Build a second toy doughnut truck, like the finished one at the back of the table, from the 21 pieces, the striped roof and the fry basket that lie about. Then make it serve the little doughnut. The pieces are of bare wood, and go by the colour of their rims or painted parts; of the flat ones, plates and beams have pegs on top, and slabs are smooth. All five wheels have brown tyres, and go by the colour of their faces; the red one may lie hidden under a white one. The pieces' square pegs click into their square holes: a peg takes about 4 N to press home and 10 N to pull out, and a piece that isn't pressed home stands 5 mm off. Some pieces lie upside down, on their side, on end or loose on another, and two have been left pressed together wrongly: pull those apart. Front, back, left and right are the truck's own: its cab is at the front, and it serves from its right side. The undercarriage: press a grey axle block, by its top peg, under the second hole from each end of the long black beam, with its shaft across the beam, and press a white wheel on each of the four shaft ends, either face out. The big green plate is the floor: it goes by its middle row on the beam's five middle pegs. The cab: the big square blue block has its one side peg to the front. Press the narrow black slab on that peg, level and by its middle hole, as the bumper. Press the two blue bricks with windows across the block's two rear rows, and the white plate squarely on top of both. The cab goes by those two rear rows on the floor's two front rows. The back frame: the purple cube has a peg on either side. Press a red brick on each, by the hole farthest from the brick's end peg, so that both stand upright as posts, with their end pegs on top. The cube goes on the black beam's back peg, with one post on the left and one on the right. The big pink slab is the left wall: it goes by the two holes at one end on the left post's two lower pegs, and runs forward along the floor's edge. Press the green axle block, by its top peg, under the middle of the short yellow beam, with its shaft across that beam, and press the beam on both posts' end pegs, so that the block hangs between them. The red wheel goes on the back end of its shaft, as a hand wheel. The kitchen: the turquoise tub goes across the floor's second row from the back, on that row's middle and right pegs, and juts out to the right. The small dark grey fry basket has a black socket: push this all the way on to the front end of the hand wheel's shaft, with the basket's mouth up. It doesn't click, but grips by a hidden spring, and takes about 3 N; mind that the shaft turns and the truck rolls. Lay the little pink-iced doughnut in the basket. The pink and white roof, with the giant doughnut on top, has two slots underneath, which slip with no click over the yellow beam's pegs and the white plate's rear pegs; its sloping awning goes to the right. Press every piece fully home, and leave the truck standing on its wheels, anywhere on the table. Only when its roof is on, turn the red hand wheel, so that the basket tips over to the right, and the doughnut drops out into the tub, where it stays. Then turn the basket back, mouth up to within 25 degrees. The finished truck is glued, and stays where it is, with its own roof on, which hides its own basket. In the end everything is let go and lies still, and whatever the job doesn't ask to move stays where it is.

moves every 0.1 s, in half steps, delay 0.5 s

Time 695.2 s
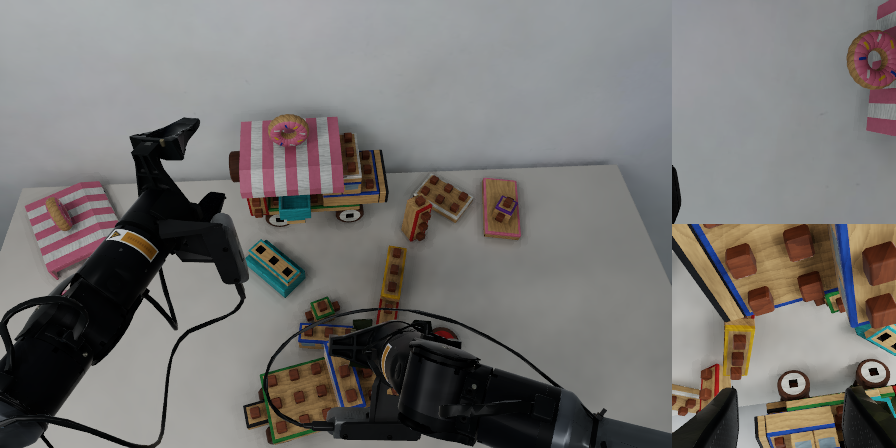C558 R516650307488585552402483504044 L456617344523526594514594470098

R546496506497522514500 L537554526470482460500
R534496504497518512500 L543554524472482458500
R516496499499510510500 L545558522470482458500
R506496496500504508500 L545560520470482460500
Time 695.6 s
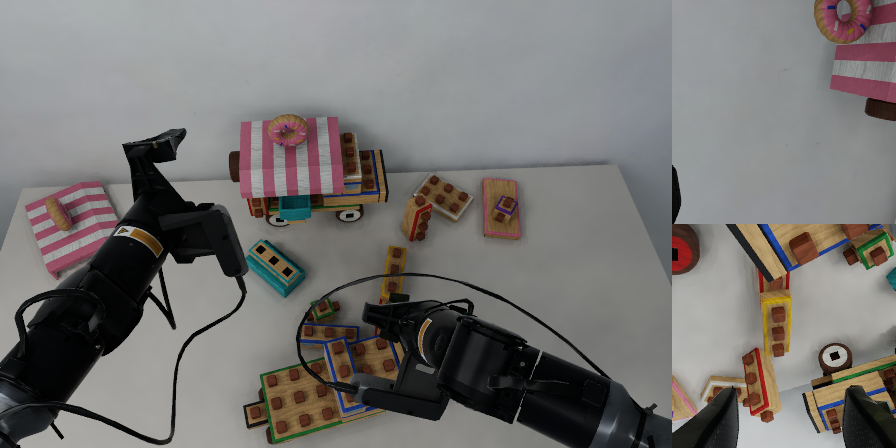C558 R525648310491585552404478519044 L454623346515536592522590462098

R500498496500502506500 L543564514468480464500
R500496498500500506500 L542568510466478466500
R498496498500500506500 L540570504466476468500
R498496498 L538574500464474470500
